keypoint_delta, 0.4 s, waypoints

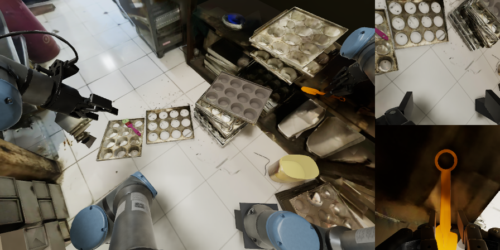R 612 542 434, -13 99 5, -38 0 -92, 30. L -275 443 262, 40 90 16, 91 -41 -2, 88. Camera 1005, -1 89 45, 100 1 0

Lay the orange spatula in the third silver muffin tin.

R499505501502501504498501495 L500500500500500500501500500
